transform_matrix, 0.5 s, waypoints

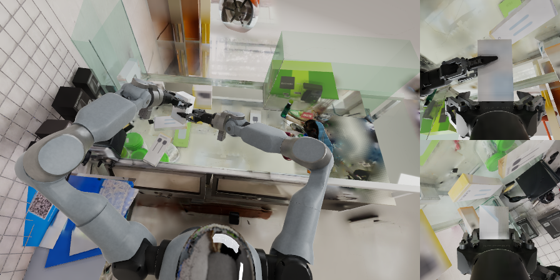R 625 198 140, 32 92 -24, -75 40 53, 55. L 651 186 206, 53 -43 -73, 54 83 -10, 101. Camera 43 18 1038, 44 3 -90, 9 -100 1
right matrix: -0.584 -0.746 0.320 0.625 -0.012 0.402 0.915 0.198 -0.812 0.531 -0.244 0.140; gripper: 0.055
left matrix: -0.651 0.543 0.530 0.651 0.347 0.834 -0.429 0.186 -0.676 -0.095 -0.731 0.206; gripper: 0.101

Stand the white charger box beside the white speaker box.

right matrix: -0.585 -0.746 0.319 0.625 -0.012 0.401 0.916 0.198 -0.811 0.532 -0.243 0.140; gripper: 0.014
left matrix: -0.651 0.541 0.533 0.666 0.345 0.835 -0.428 0.175 -0.677 -0.095 -0.730 0.186; gripper: 0.102
